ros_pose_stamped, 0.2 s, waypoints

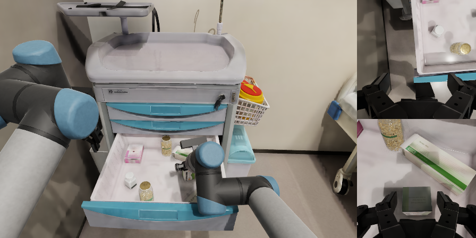R 520 -35 617, 59 18 -79, 29 -96 0, 60. L 367 282 844, 14 -1 -99, -9 -100 0, 85. Camera -104 -12 1270, 83 3 -56, 3 -100 0
right_pose: {position: {x: 0.5196, y: -0.0350, z: 0.6172}, orientation: {x: -0.935, y: -0.140, z: -0.321, w: 0.049}}
right_gripper: {position: 0.0599}
left_pose: {position: {x: 0.3670, y: 0.2818, z: 0.8437}, orientation: {x: 0.997, y: -0.045, z: 0.069, w: 0.004}}
left_gripper: {position: 0.0849}

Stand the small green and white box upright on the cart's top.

right_pose: {position: {x: 0.5203, y: -0.0344, z: 0.6141}, orientation: {x: -0.936, y: -0.140, z: -0.320, w: 0.049}}
right_gripper: {position: 0.0601}
left_pose: {position: {x: 0.3670, y: 0.2817, z: 0.8437}, orientation: {x: 0.997, y: -0.045, z: 0.069, w: 0.004}}
